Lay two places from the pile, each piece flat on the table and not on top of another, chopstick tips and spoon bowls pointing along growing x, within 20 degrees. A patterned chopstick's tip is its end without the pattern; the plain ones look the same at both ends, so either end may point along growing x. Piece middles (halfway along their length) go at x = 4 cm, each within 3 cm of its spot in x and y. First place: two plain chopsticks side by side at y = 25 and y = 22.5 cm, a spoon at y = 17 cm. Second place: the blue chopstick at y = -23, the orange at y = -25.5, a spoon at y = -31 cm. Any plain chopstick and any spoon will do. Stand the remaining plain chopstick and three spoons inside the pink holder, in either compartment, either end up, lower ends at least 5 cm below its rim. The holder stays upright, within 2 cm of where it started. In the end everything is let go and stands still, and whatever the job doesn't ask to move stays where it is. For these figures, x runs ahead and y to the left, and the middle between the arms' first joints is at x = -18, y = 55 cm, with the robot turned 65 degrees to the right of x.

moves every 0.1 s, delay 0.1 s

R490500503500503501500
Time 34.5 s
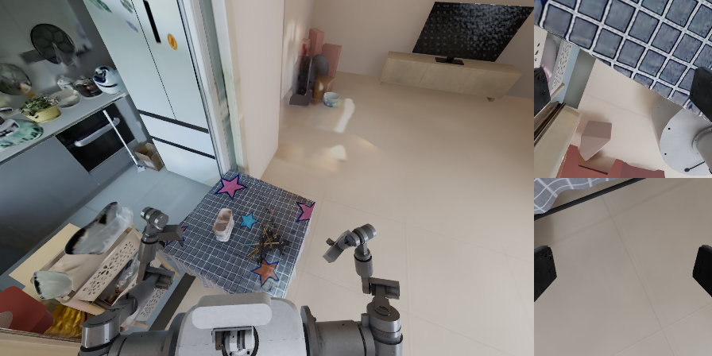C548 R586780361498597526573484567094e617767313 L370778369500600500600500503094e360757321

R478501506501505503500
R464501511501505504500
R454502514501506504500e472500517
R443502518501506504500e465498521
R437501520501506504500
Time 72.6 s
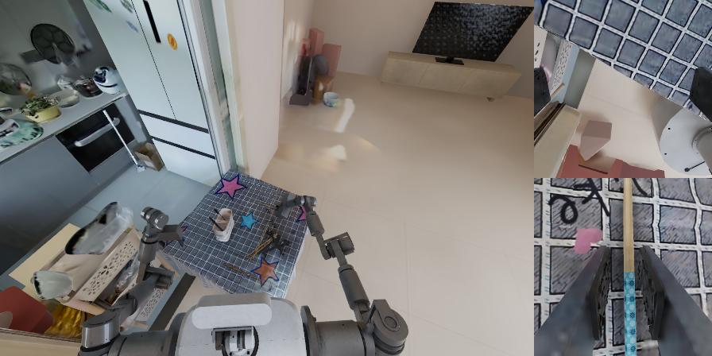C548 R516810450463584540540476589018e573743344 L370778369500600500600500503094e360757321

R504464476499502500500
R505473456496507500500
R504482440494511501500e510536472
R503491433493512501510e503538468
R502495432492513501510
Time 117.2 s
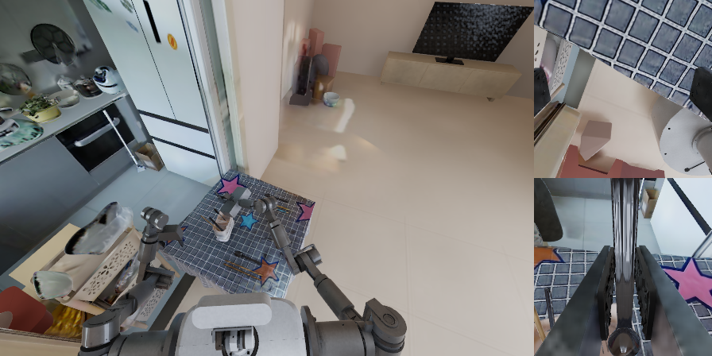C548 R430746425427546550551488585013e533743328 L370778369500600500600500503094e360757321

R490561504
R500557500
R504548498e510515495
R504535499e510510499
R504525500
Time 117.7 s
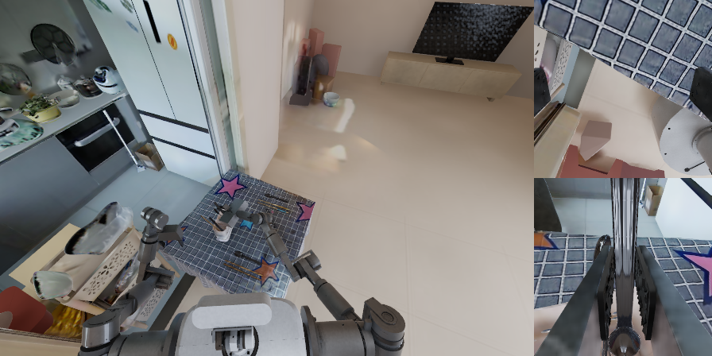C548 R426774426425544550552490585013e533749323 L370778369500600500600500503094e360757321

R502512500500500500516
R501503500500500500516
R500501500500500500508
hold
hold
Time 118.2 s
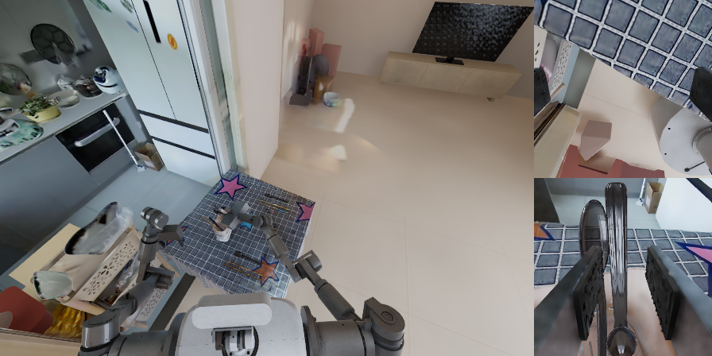C548 R427777426425543550552490585028e534751323 L370778369500600500600500503094e360757321

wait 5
R507493495
R514486490
R522478485
R527471481
R527468482e526514501
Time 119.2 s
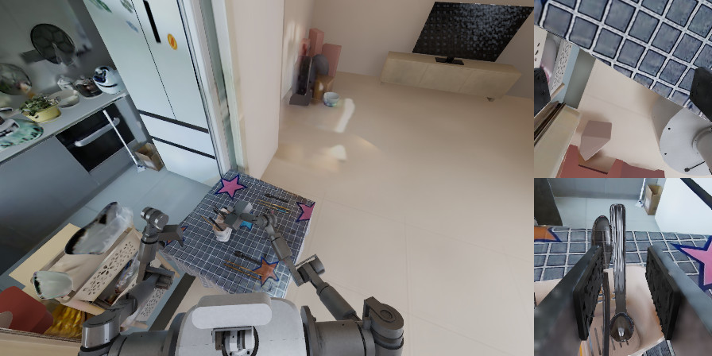C548 R433769421425543550551490585028e538756321 L370778369500600500600500503094e360757321

R525467483e526509507
R520473488
R514479492
R507490496
R502497499e506499504
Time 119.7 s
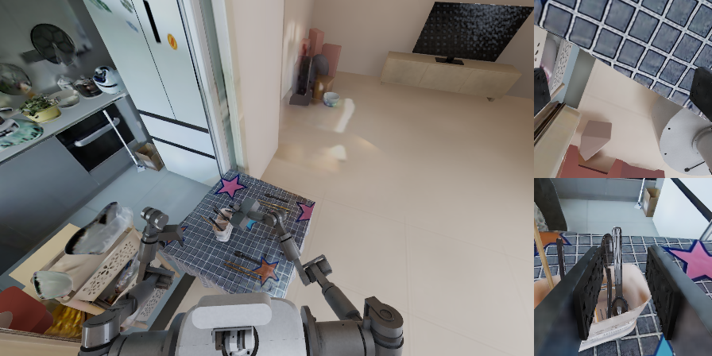C548 R443755414425543550551490585028e547760322 L370778369500600500600500503094e360757321

Re505499503
hold
hold
hold
hold
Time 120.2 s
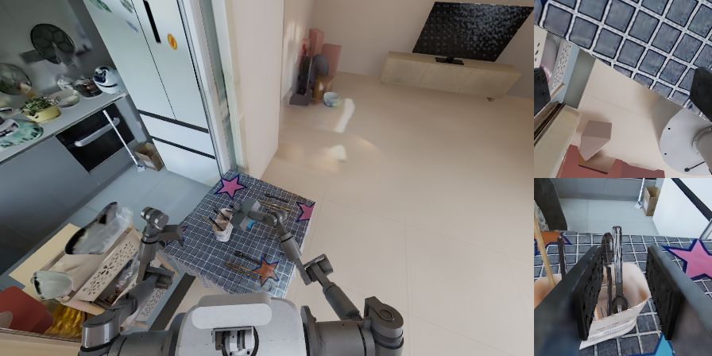C548 R444756414426544550552490585028e548760323 L370778369500600500600500503094e360757321

hold
hold
hold
hold
hold
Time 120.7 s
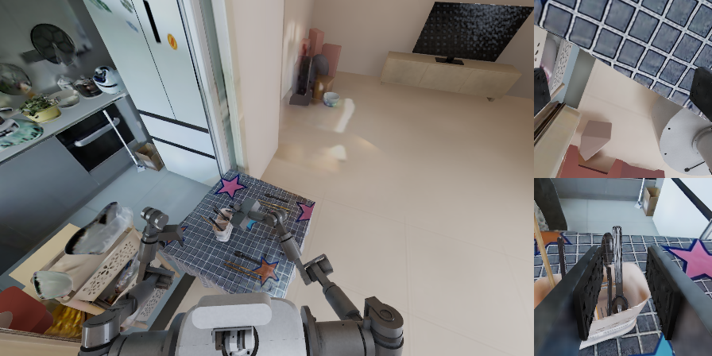C548 R444756414426544550552490585028e548760323 L370778369500600500600500503094e360757321

hold
hold
hold
hold
hold
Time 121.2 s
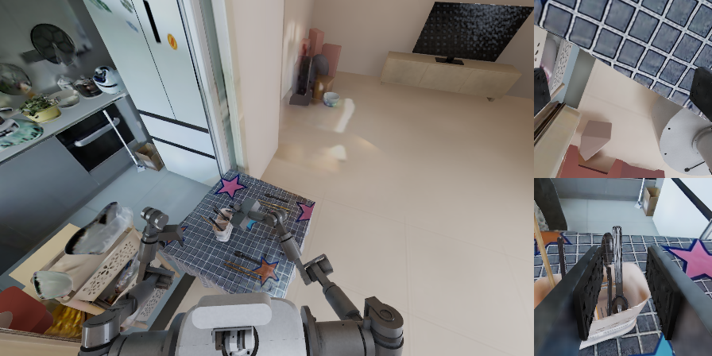C548 R444756414426544550552490585028e548760323 L370778369500600500600500503094e360757321

done
